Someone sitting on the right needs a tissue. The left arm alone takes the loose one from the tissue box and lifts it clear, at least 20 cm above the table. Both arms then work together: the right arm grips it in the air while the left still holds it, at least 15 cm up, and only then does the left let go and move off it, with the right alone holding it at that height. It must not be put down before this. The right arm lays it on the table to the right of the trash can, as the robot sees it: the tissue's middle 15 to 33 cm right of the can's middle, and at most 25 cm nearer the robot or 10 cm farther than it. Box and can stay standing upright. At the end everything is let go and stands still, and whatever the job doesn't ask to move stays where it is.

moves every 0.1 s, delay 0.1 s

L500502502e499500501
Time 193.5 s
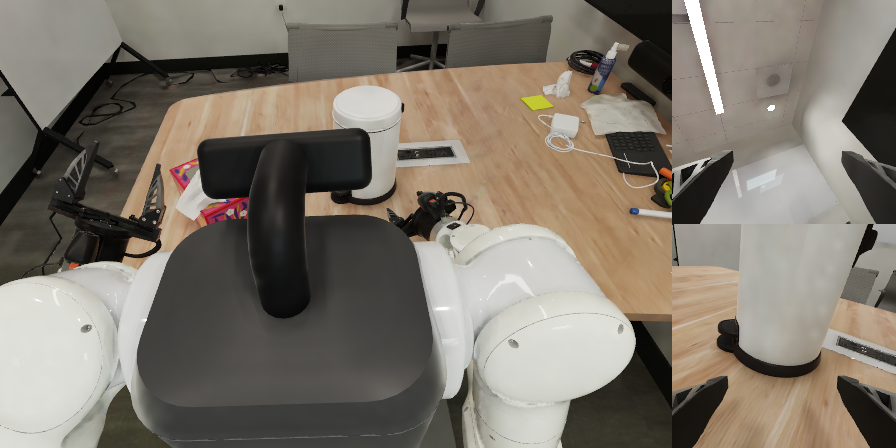C546 R534663424461529587587481545081e552645287 L421582365540430560589545493082e412626249

L501508506499500503500e496500503
L503515512497499506500e492501507
L503522519496498509500e489501510
L503529524495498511500e485501514
L503535527494498513500e482500516
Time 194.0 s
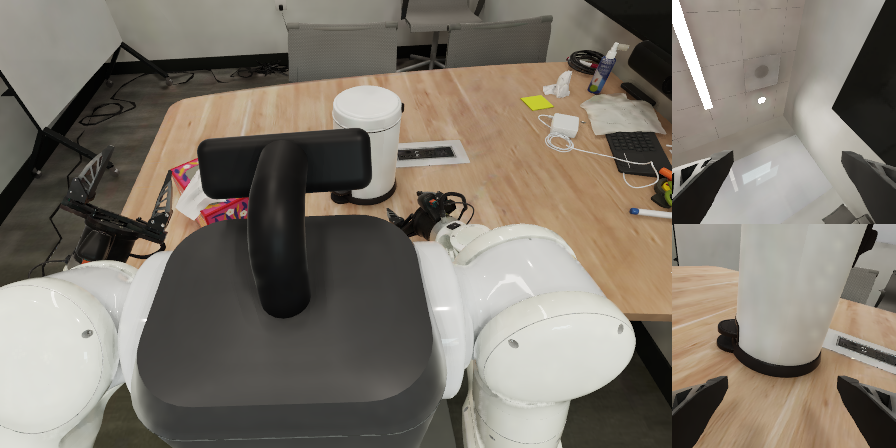C546 R534663424461529587587481545081e552645287 L422590371545438564584554493082e408626252

L502540529494497516500e480499518
L500544531494497518500e479498521
L497547532494497520500e478496523
L493548531495496522500e477494523
L488548529496496524500e478492523
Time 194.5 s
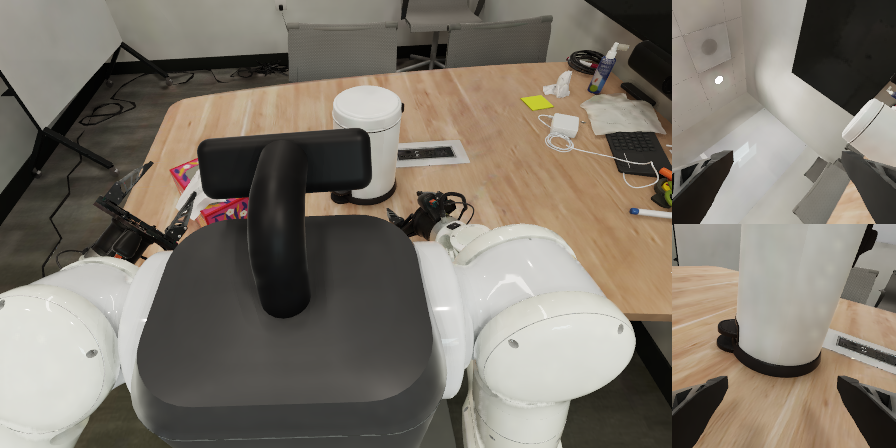C546 R534663424461529587587481545081e552645287 L421612387557463573563577489082e398625262

L484547527496497525500e478491524
L480544525497497525500e479489523
L476540522498498524500e481488522
L473536519498498523500e483488521
L471531517499498522500e484487519
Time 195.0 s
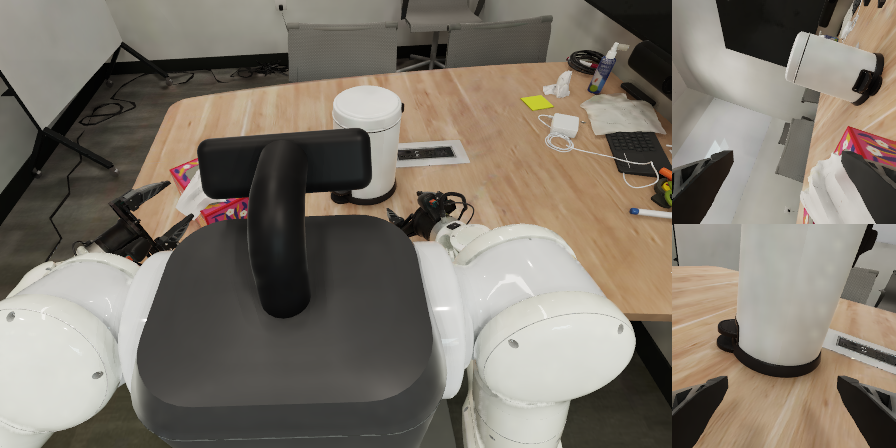C546 R534663424461529587587481545081e552645287 L411636399563497578523596486082e387620272

L472526514499499521500e486487517
L473521511499499518500e489488514
L476515508500500514500e491490511
L482511506500500510500e494493509
L489506504500500506500e496496505
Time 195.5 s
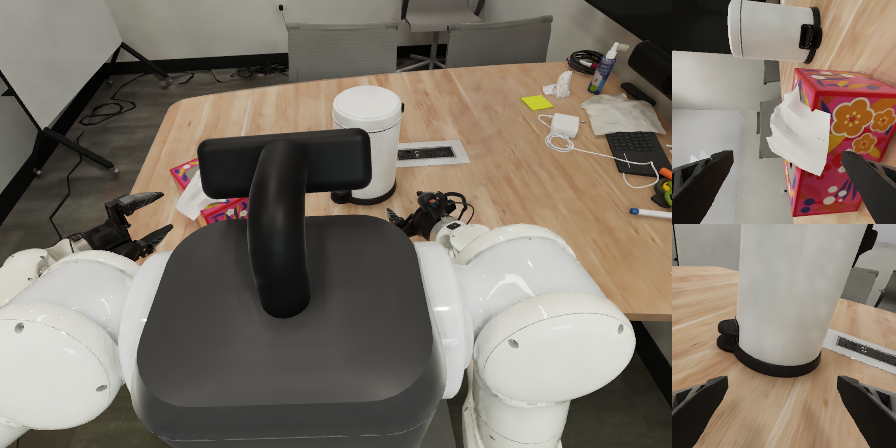C546 R534663424461529587587481545081e552645287 L398648404559518579491598484082e381615279

L496502501e498498502
hold
hold
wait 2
L503504504501500499473
L505508507503500498473
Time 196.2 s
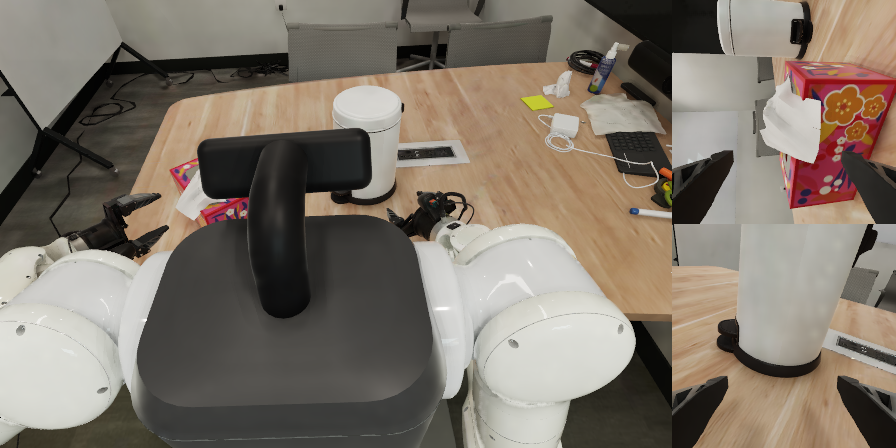C546 R534663424461529587587481545081e552645287 L396649404558520579488598484076e380614281

L506510509503500497485
L506509509503500497500e500502512
L506508508503500497500e497498512
L506511506502500499500
L505508506502500498500
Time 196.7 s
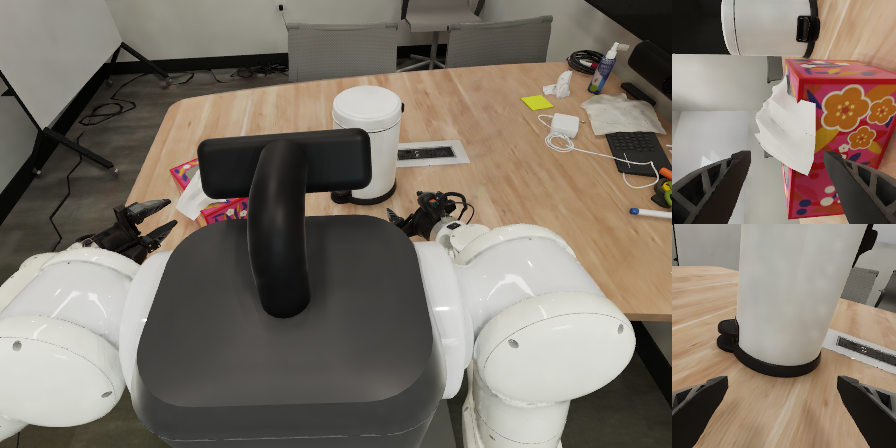C546 R534663424461529587587481545081e552645287 L399653408559513580492599490055e381617286

L505505506
L504503506e498497508
L505502506e496495508
L504503505
L503502505
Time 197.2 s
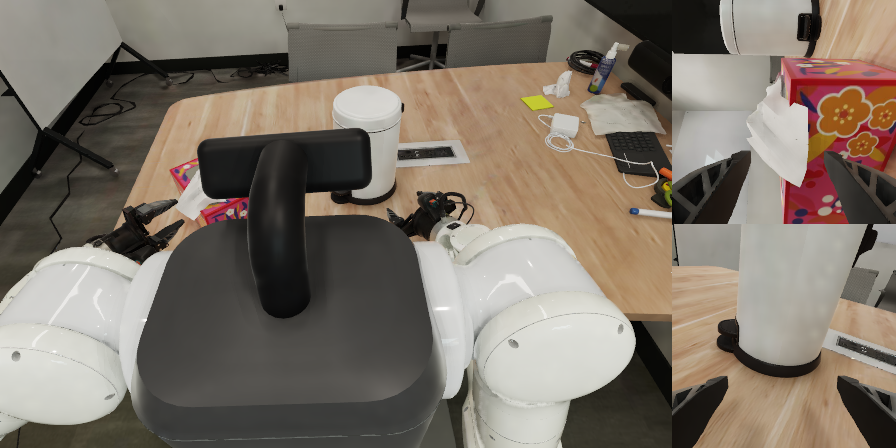C546 R534663424461529587587481545081e552645287 L401655411559511580494599491055e382618289

L503502505
L503503504501500500500
L503503504e498497506
L503502504e497495506
L503502504
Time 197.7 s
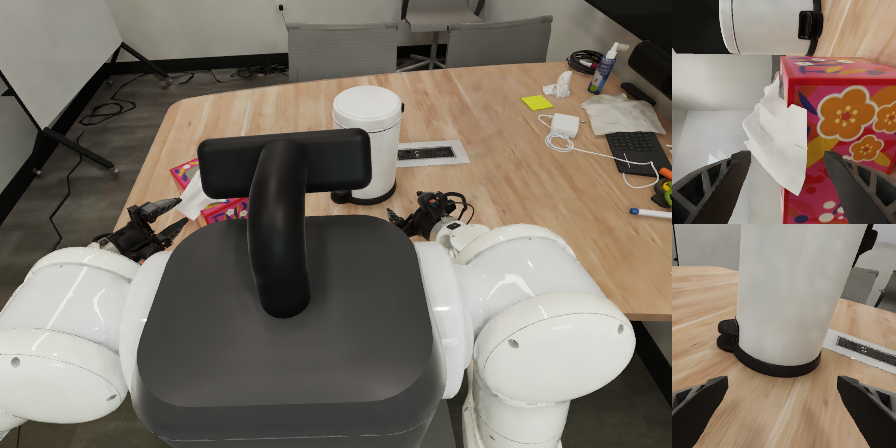C546 R534663424461529587587481545081e552645287 L403656413559510580494600492055e382619291

L502502504
L502502504500500499500
L503503504
L504502504
L504502503e498497505
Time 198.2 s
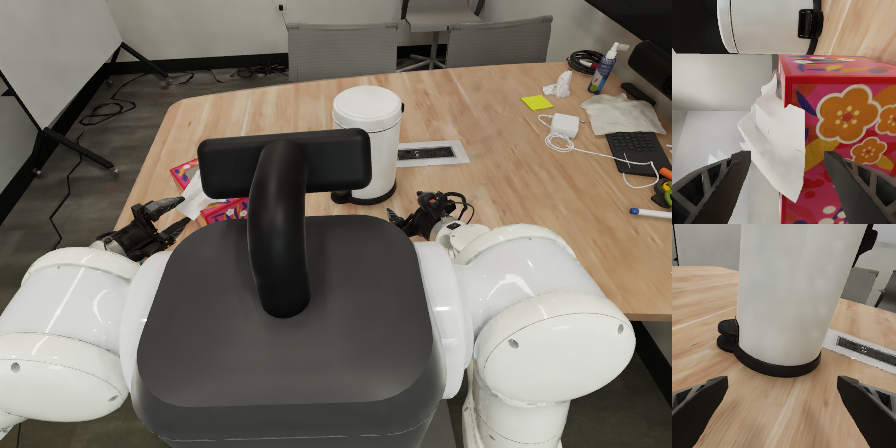C546 R534663424461529587587481545081e552645287 L404657415559509580494600493055e382619293

L503502503501500500500e498497506
L501502502
L500501502
hold
hold
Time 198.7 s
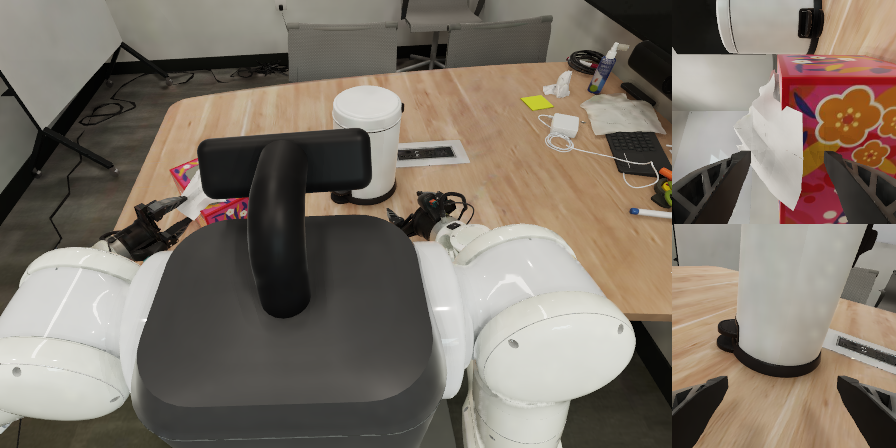C546 R534663424461529587587481545081e552645287 L405657416559509580494600493055e382619295

hold
hold
R500500500500500500478 L501501500499500500460
R500500500500500500478 L501501500499500500460
R500500500500500500488 L501500499500500500460
L500500499500500500478
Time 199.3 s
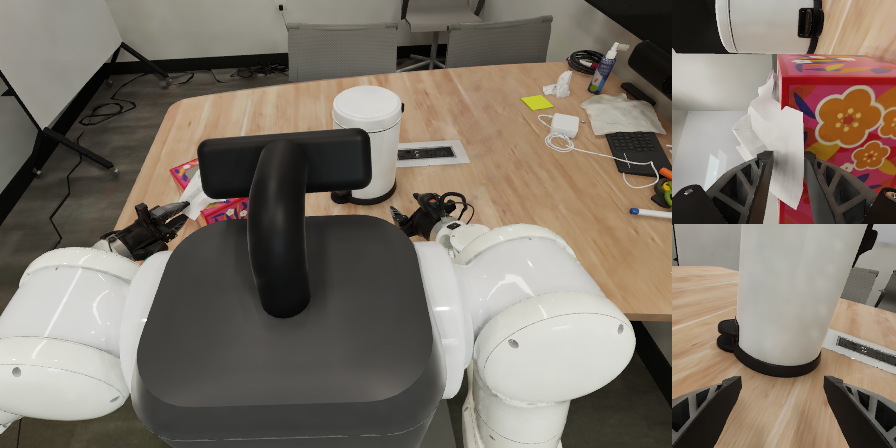C546 R534663424461529587587481545060e552645287 L405658416559509580495600493016e382619295

L500500499500500500490
L500500500500500500490
L500500500500500500490
R500497498 L500493500
R501494497 L499487500
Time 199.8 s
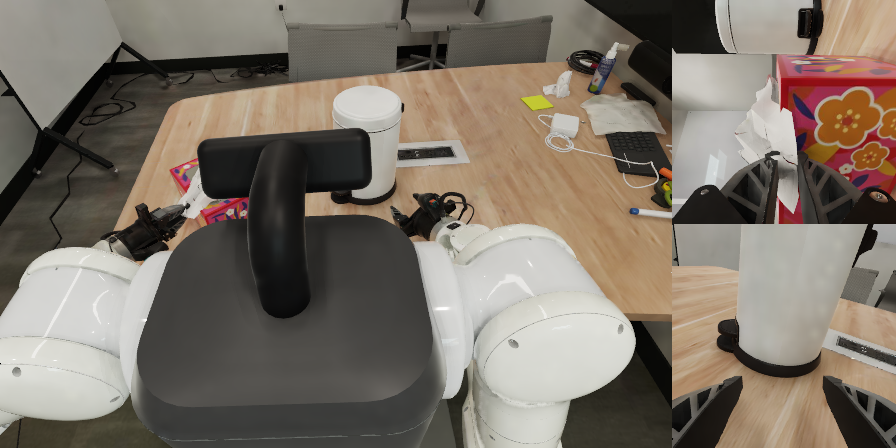C546 R534663424461529587587481545060e552645287 L405657416559509580495600493011e382618294

R502493496 L499485500
R502493496 L500486499
R502495497 L500490499
R500495497 L500490499
R499494497 L501487499499500499490
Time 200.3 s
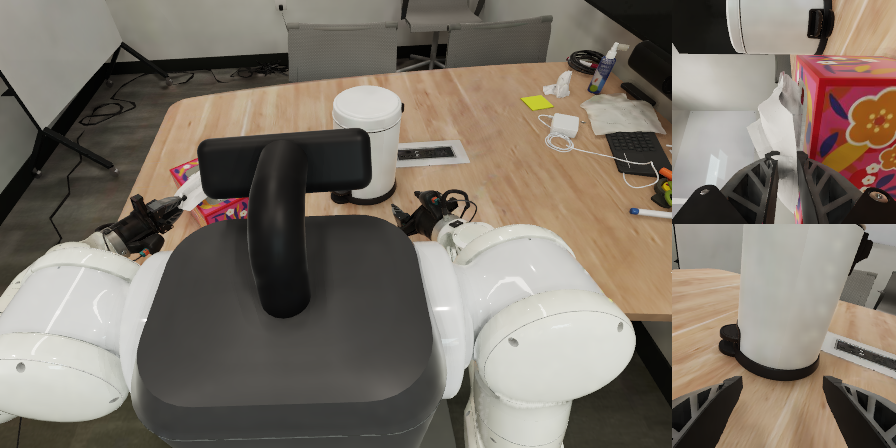C546 R534660422461529587587481545060e553645286 L405651416559509580495600493011e379615293

R498493497501499501500 L502485499
R498493497 L502486499499500499490
R499493497 L502486499e492485499
R498492497 L502485500499500499490e492484499
R498492497500500501500 L503487499
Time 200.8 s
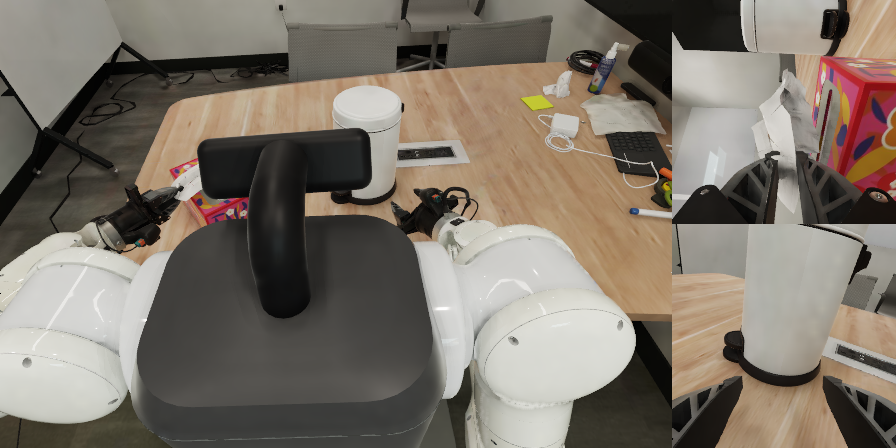C546 R533657421460528587587481546060e553645285 L406643416559508580498600492011e376610291

R499494497 L503489498
R493486496501499503500 L511481498494500494490
R486478494502498504500 L521473497488499488490
R482474494503498504500 L527475496488500487490
R480475495503498505500 L528483495488500488490
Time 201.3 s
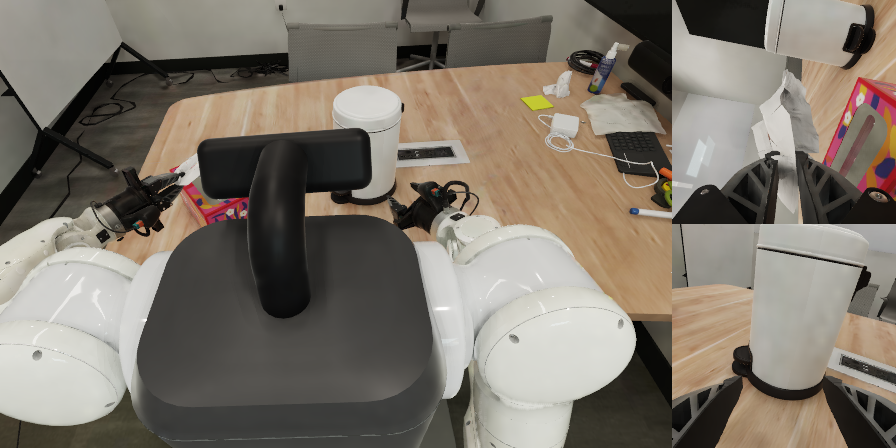C546 R530649419458525587587484547060e552645284 L411633416559509580511597481011e373601290

R478476496503497505500 L527486495488500488490
R478477496503497505500 L527484495488500487490
R478477497503497505500 L526485495488499487490
R477477497503498505500 L527485495488500487490
R477476497503498505500 L527485495488500487490
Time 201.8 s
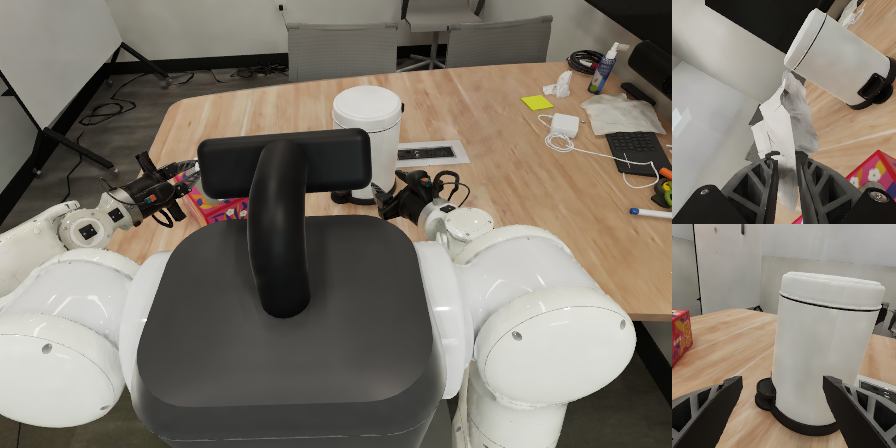C546 R519638416452517586586490550060e548645283 L424625415559511580536585461010e370594290

R477475497503497505500 L526483496488500487490
R478475498503497505500 L527482496488500487490
R478475498503498505500 L527482497489499487490
R478475498503498505500 L527481497489500487490
R478475498503497505500 L527482496489500486490
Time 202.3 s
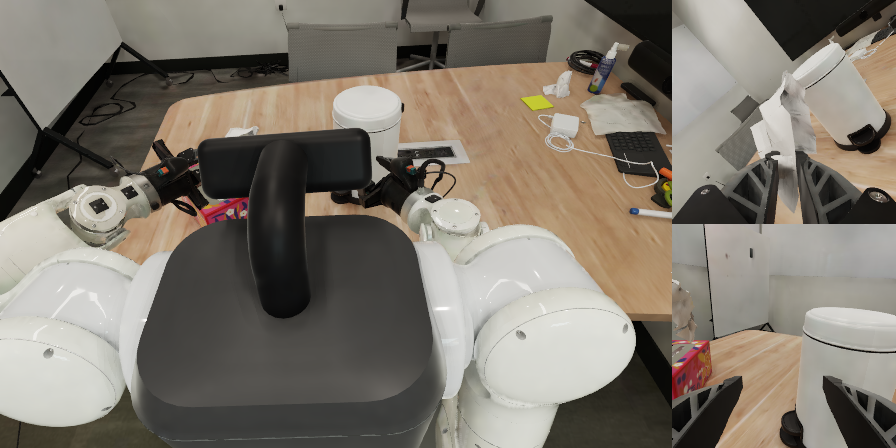C546 R508626415448509585585495553060e543646284 L437618414561513578557562445010e370593291

R478475499503498504500 L527481497489499486490
R477476499503498504500 L527482496488499486490
R476476499502498504500 L527481496489500486490
R477477501502499503500 L527481496489500486490
R476475502502499502500 L527481496489499486490
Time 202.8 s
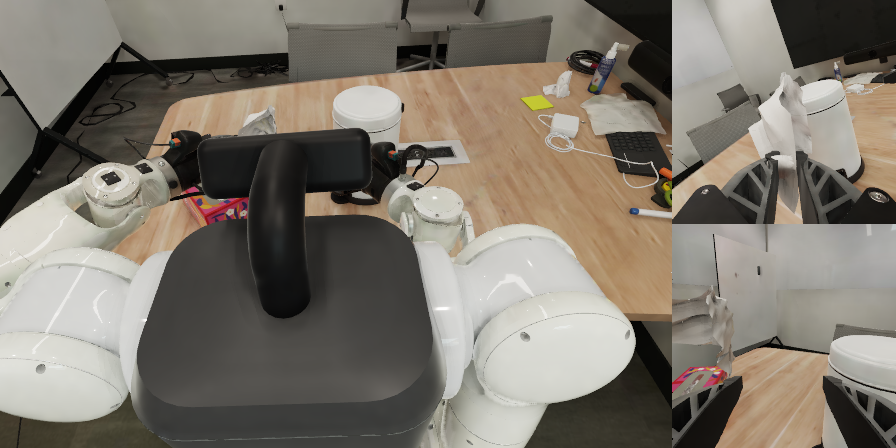C546 R497615414444503583583499556060e537646288 L449610413562514577571531437010e373601294

R475477502501499502500 L527480497489499486490
R475476503 L527481496489500486490
R475477504 L527480497489499486490
R484485502 L516487498494500492490
R494493500 L507493498
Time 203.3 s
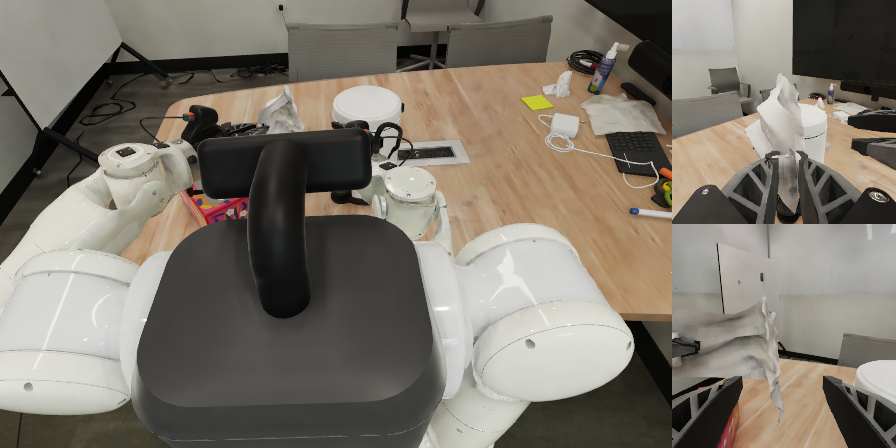C546 R485604415444501583583501556060e532646294 L462601412564514575576499435010e378611300

hold
hold
hold
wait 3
R494500511
R490500519
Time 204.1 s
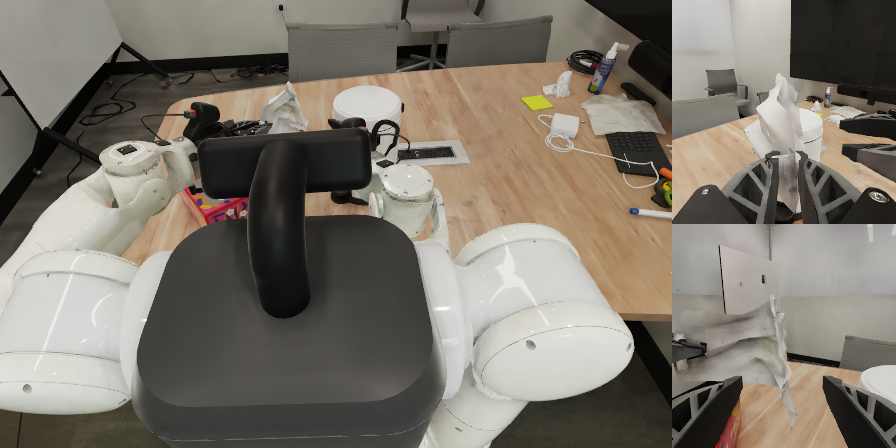C546 R485604416444500583583500556060e531646296 L463601412565514575576499435010e378612301

R489500520
R494500511
R494500509
R493501510
R493500510
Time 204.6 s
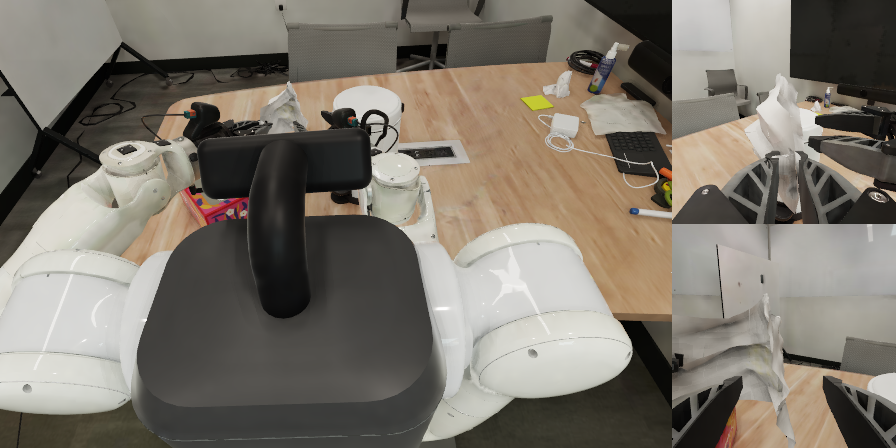C546 R481604423444500583583500556060e528646302 L463601412565514575576499435010e378612301

R495500508
R495500507
R495501506
R495501506e505500507
R495501506e506500507
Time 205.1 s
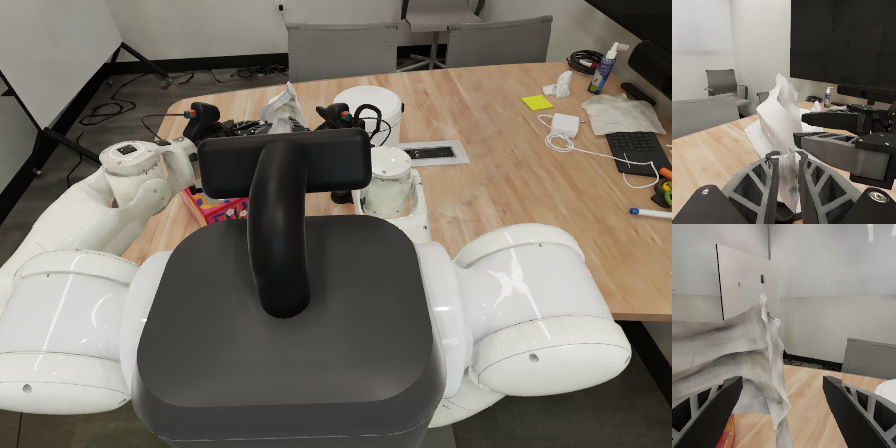C546 R478603426444500583583501556060e527645306 L463601412565514575576499435010e378612301

R497502504
R498502502
hold
hold
hold
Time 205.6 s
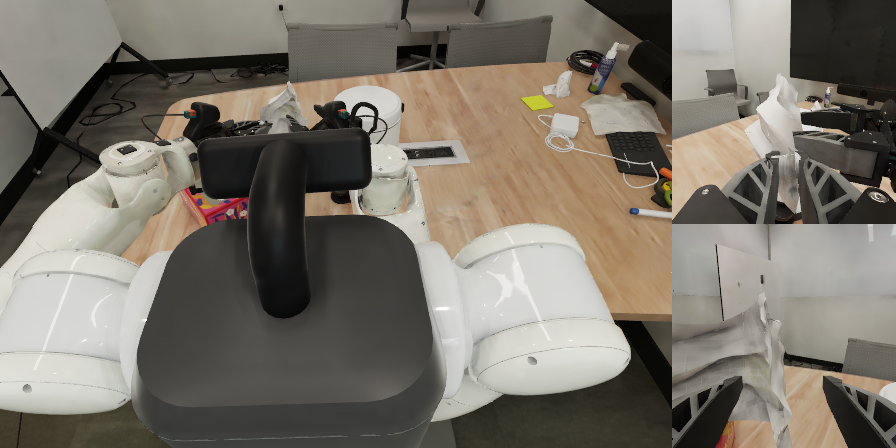C546 R477603428444500583583501556060e528645308 L463601412565514575576499435010e378612301

R500501500500499500460
R500501500500499500460
R500500500500500500460
R501500500500500500473
R501500500500500500485
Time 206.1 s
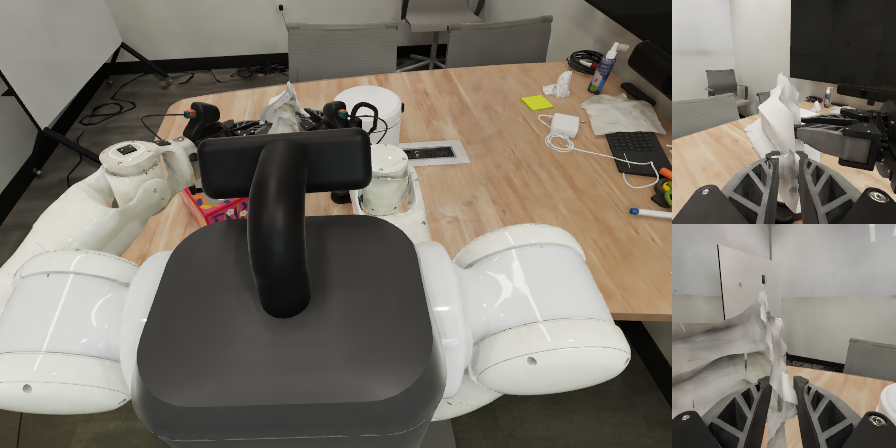C546 R477604428443500582582501557015e528645308 L463601412565513575576499435010e378612301

R500500500500500500485
R500501500500500500485
hold
hold
hold
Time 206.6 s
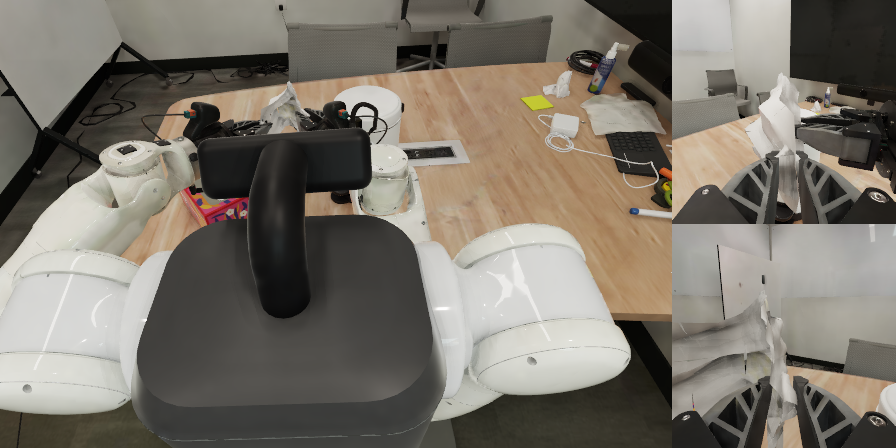C546 R477604428443500582582501557015e528645308 L463601412565513575576499435010e378612301

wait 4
L500500500500500500540
L500500500500500500540
R500500500500500500486 L500500500500500500530
R500500500500500500487 L500500500500500500510
R500500500500500500487
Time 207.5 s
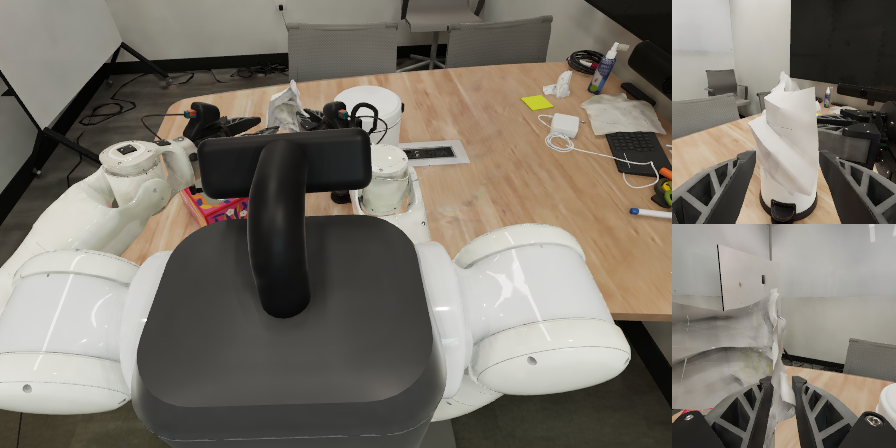C546 R477604428443500582582501557013e528645308 L463601412565513575576499435048e378612301

hold
hold
L493494495
L487489490
L479482484
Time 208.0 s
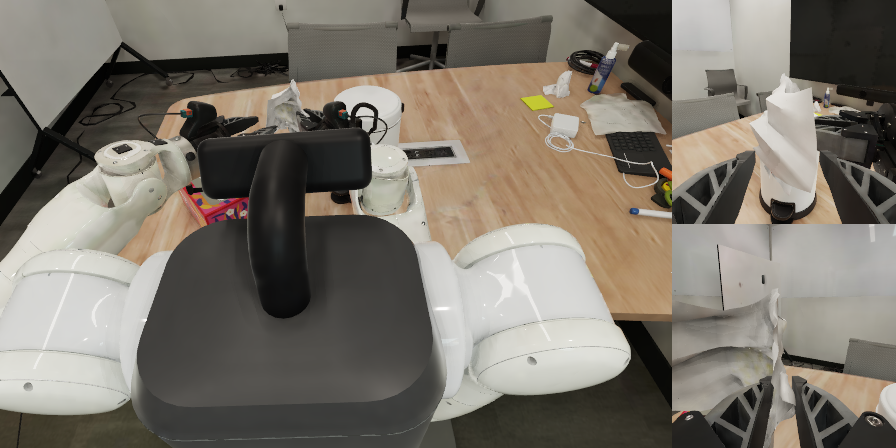C546 R477604428443500582582501557013e528645308 L460599410565513575576499435049e377610297

L474479479
L472478478
L472479478
L482487487
L493495497
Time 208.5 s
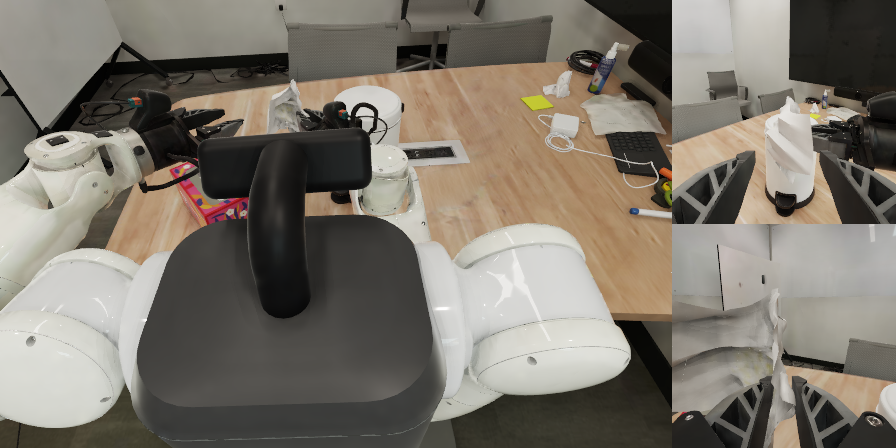C546 R477604428443500582582501557013e529645308 L449589401565514575576499435049e375605286

hold
hold
hold
R512502497498501497490
R524504494496502494490
R534504493496502492490
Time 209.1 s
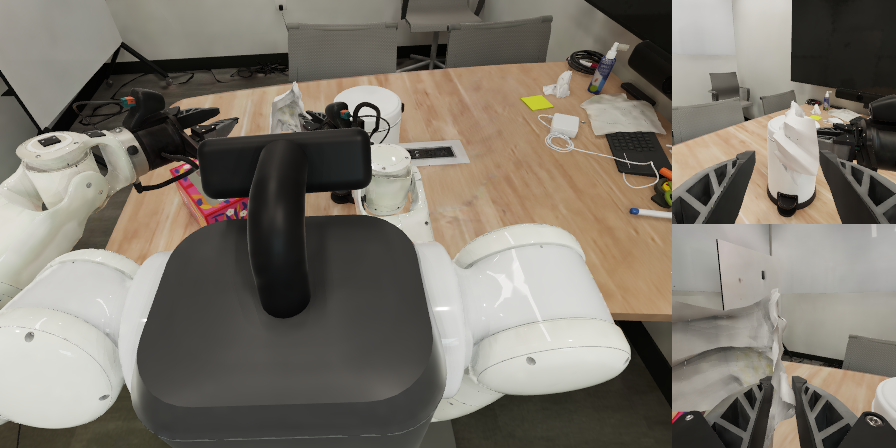C546 R480605427444504583583500556013e531645308 L448589400565513575576499435049e375606284

R535505493495502492490
R537504495495503493490
R536503496496502493490
R537505498496502493490
R536505498496503493490
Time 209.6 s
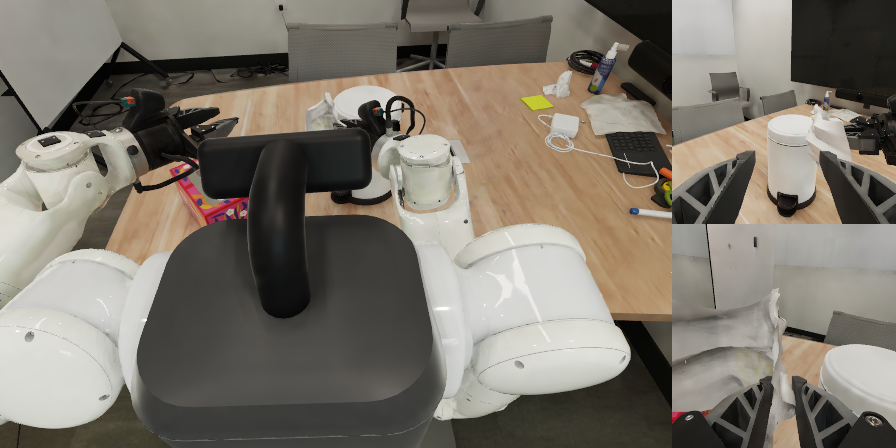C546 R498609425448520583584493554013e543645309 L448589400565513575576499435049e375606284

R536506499496503493490
R536506500496502493490
R536507500496502493490
R536508501497502493490
R536509501496502494490e520494500
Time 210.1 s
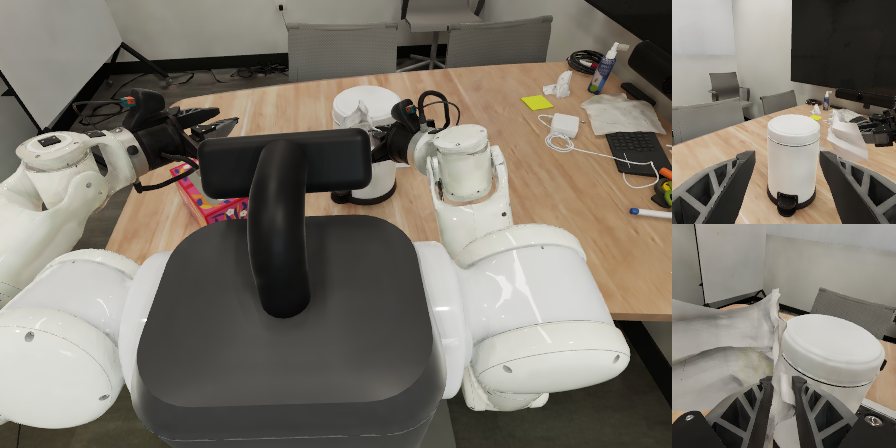C546 R516614425454532583584486552013e556643311 L448589400565513575576499435049e375606284

R536510502496502494490e519494500
R536510503496502494490
R537511502496502494490
R536511502496502494490
R535513503495503493490
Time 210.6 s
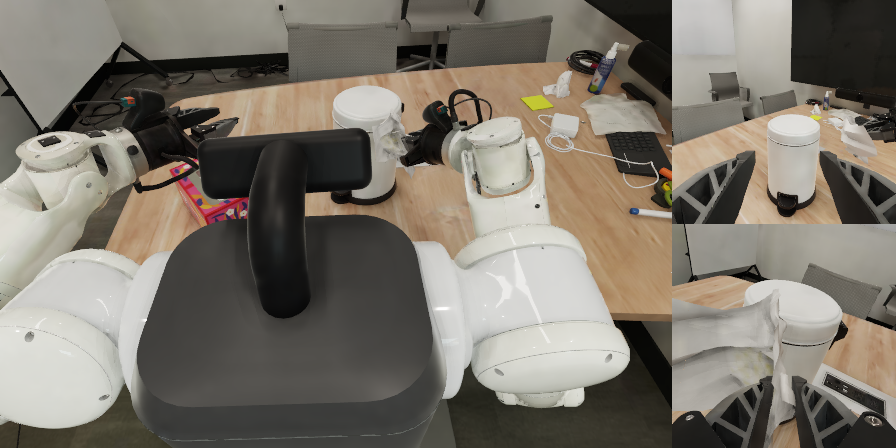C546 R535620426461544581584480551013e569639310 L448589400565513575576499435049e375606284

R534515503495502493490
R534514503495502493490
R534516503495503493490
R533517504495502493490
R531518504495502493490
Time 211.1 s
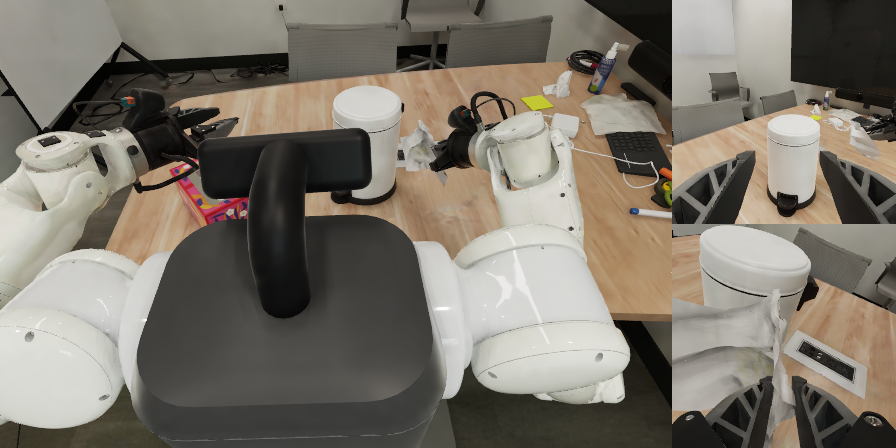C546 R550628428469554578583474550013e578634310 L448589400565513575576499435049e375606284

R531519505495502493490e509493502
R529521505495502493490e507494504
R529521506495502493490
R527523506494502493490
R526524506494502493490
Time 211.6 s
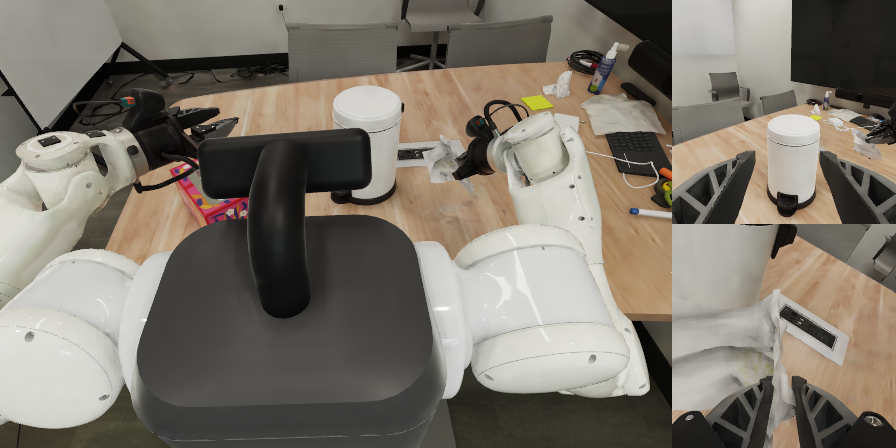C546 R566638431480564574581468550013e583630311 L448589400565513575576499435049e375606284

R524525506495502492490
R523526507495502493490
R521528507495501494490
R522528506495502494490
R518530506496502494490e494503507
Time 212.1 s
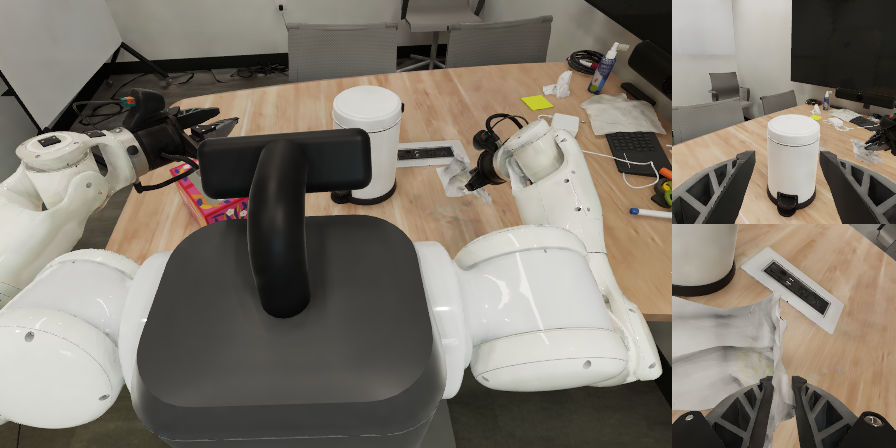C546 R579654435492573567578462550013e585627314 L448589400565513575576499435049e375606284

R515531506497501495490e491505507
R510530505497501497490
R507519504
R502515503
R501516503
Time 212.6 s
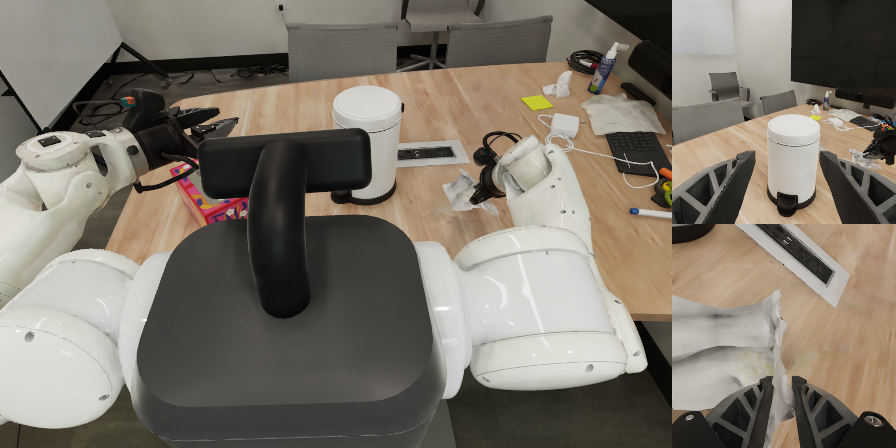C546 R584665437498576565576459551013e583628316 L448589400565513575576499435049e375606284

R501517502
R500515501499500499490
R500512501
R499509502
R500507502
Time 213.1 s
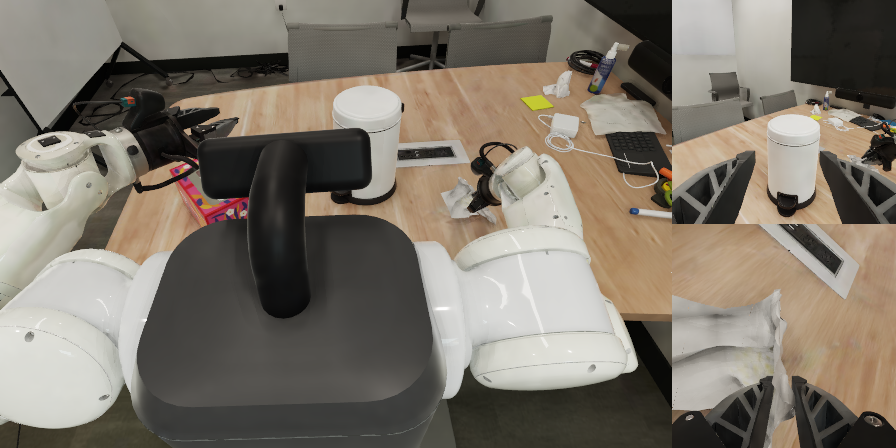C546 R585673438498576565575459551013e581630317 L448589400565513575576499435049e375606284

R500507502
R500508501
R500509500
R499507500
R499507499
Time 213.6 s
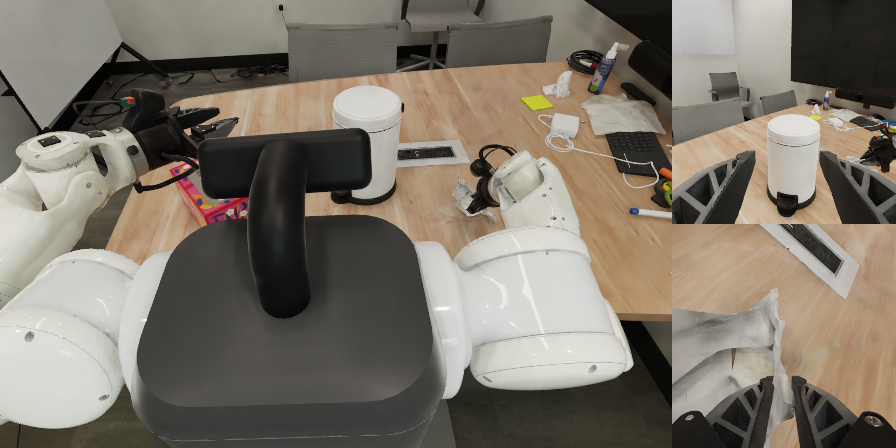C546 R585674439498575566575458550013e580630317 L448589400565513575576499435049e375606284

R498506498
R498506498
R498506498
R498506498
R498506498
R498506498
R498506498498500500540
R498506498498500500540
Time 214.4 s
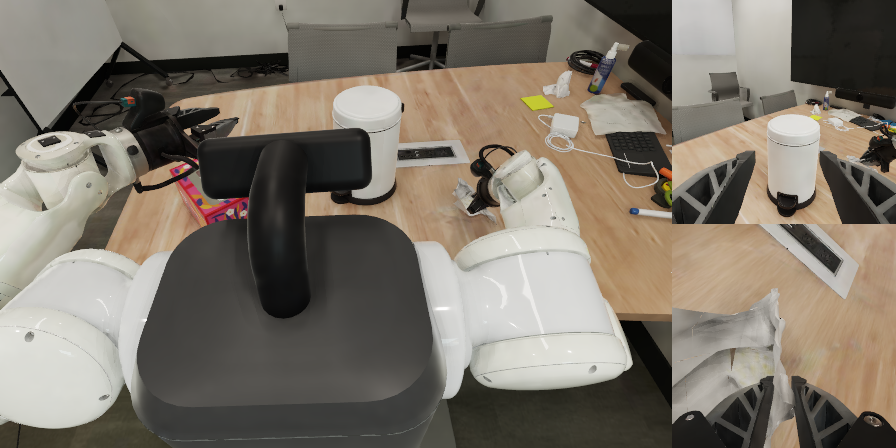C546 R586674439499576565575458550017e580630317 L448589400565513575576499435049e375606284

R498504498499500500530
R499500500500500500510
hold
hold
hold
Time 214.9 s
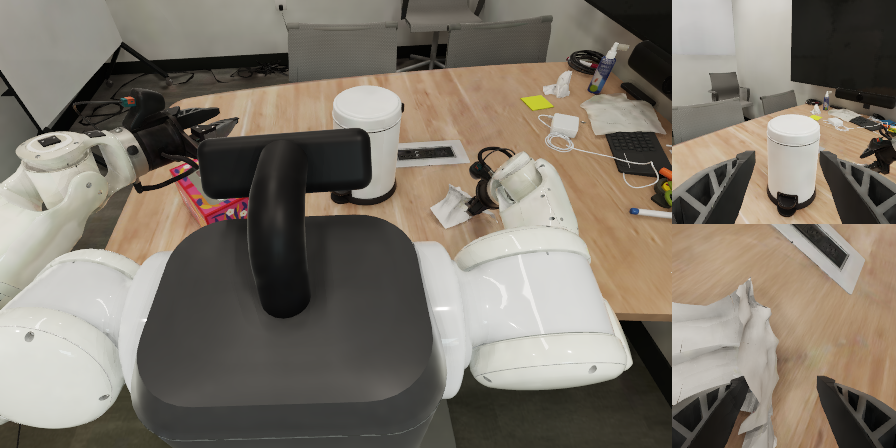C546 R585676438499577564575459551051e580630317 L448589400565513575576499435049e375606284

R499489496
R499478491
R501462485
R501453480
R501449479
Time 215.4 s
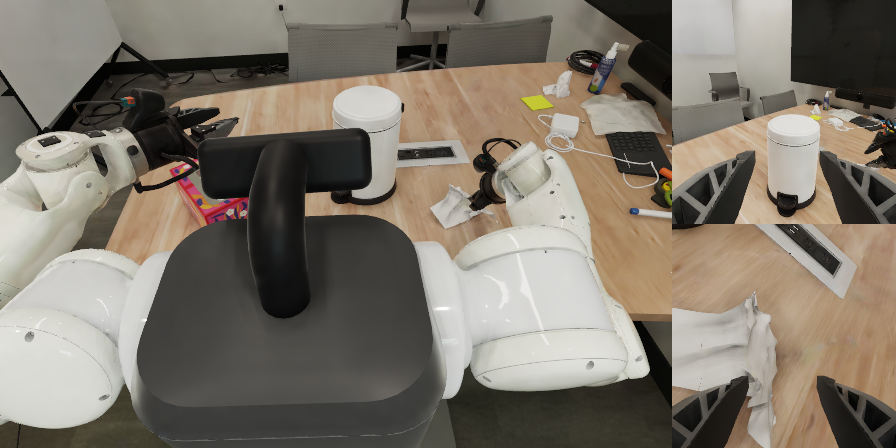C546 R585665433498577564576460551051e584628314 L448589400565513575576499435049e375606284

R501450479
R500470488
R501489497
hold
hold
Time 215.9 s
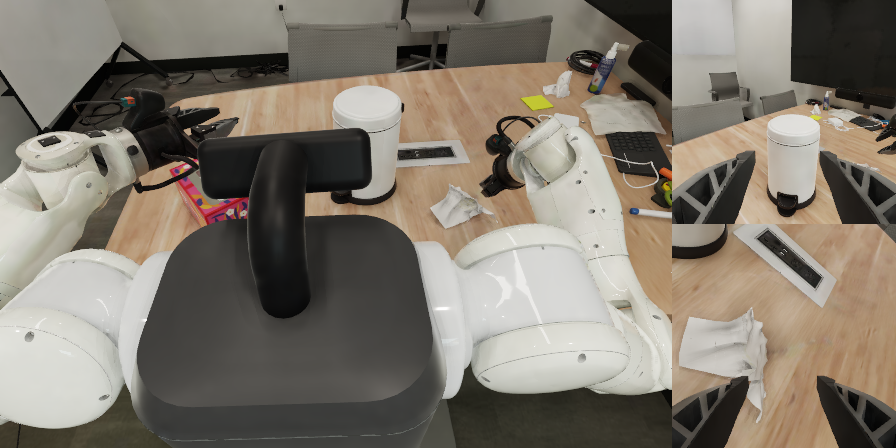C546 R585650427499577564575459551051e590623309 L448589400565513575576499435049e375606284

hold
hold
hold
hold
hold
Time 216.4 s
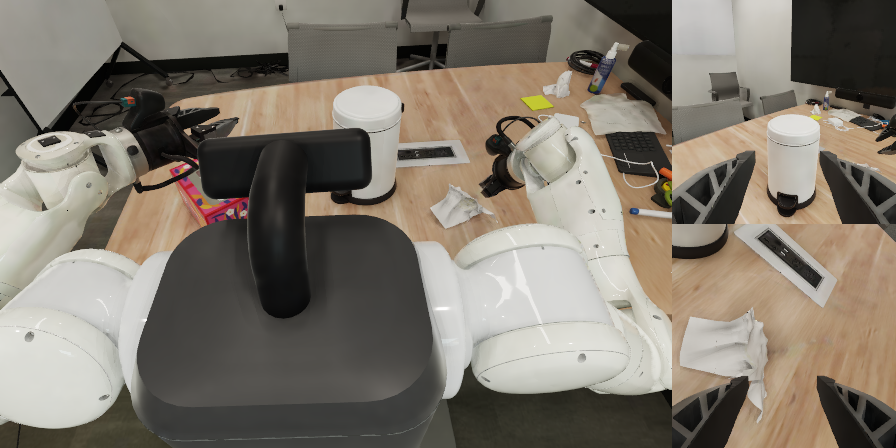C546 R585650427498577564575459551051e590623309 L448589400565513575576499435049e375606284

hold
hold
hold
hold
hold
